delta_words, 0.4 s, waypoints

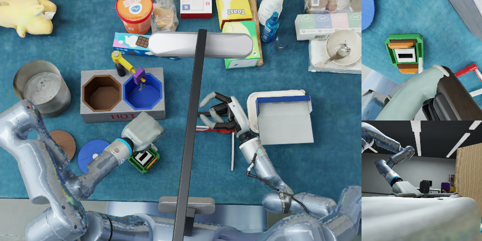R 57 1162 393, -94 -34 0, 2 -8 100, 20, tips -13 103 113, -28 124 134, -31 81 85, -49 78 81, -63 79 64. L -87 1269 328, 24 94 -24, 69 1 72, 5, tips 13 102 108, 34 113 130, 29 80 71, 47 78 67, 63 84 55. Camera 1356, 0 95 30, 100 0 0

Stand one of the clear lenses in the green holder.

R right 0 tipaway 0 open 7t500500499i500499500m500500500r500500500 L left 4 down 24 near 2 tipaway 1 tipleft 2 close 5t500500500r500500500
